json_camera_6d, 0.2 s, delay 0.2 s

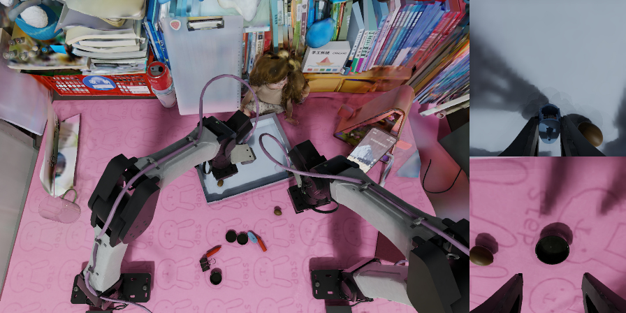R 193 127 776, 0 38 93, 96 -27 11, 44. L -38 39 836, 0 36 93, 37 87 -34, 15. Camera 822, 0 -37 -93
{"right": {"position": [0.193, 0.127, 0.776], "rotation": [-0.291, -0.886, 0.361, 0.957, -0.268, 0.113], "gripper": 0.044}, "left": {"position": [-0.038, 0.039, 0.836], "rotation": [0.929, -0.346, 0.130, 0.369, 0.866, -0.337], "gripper": 0.015}}

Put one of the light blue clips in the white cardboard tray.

{"right": {"position": [0.193, 0.126, 0.776], "rotation": [-0.290, -0.890, 0.353, 0.957, -0.267, 0.112], "gripper": 0.044}, "left": {"position": [-0.042, 0.045, 0.844], "rotation": [0.929, -0.340, 0.146, 0.370, 0.862, -0.346], "gripper": 0.000}}
